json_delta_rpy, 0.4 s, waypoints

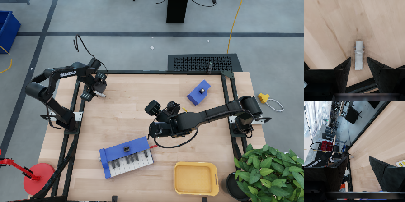R 43 5 213, 75 47 -46, -16 -54 -82, 54. L 218 347 23, -5 -11 -99, -90 44 0, 41. Camera -293 -2 1013, 42 2 -91, 1 -100 -2

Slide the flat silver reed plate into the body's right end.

{"right": {"position": {"x": -0.2, "y": 0.0, "z": -0.1}, "grip": 0.69}, "left": {"position": {"x": -0.4, "y": -1.2, "z": -8.6}, "rotation": {"roll": 0.0, "pitch": 0.1, "yaw": 0.2}, "grip": 0.51}}
